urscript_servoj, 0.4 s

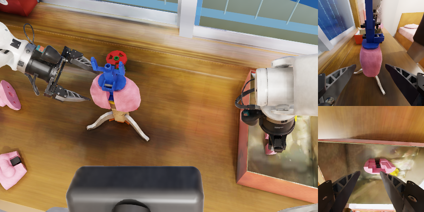R joints 51 -52 -82 -118 55 39 33, 316 -329 120, -4 -25 -97, 99 -12 0, 55. L joints -15 -45 55 -64 -87 -33 -76, 440 177 182, -16 -85 -50, -98 20 -2, 82. Camera 0 -25 854, 49 2 -87, 2 -100 -1
servoj([0.8937, -0.9086, -1.4329, -2.0583, 0.9629, 0.6762, 0.5787]) # right
rq_move(84) # right
servoj([-0.2654, -0.7932, 0.9669, -1.1117, -1.5259, -0.5808, -1.3302]) # left
rq_move(2) # left

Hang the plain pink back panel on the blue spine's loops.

servoj([0.8612, -0.9059, -1.4278, -2.0608, 0.9629, 0.6896, 0.5465]) # right
rq_move(104) # right
rq_move(0) # left
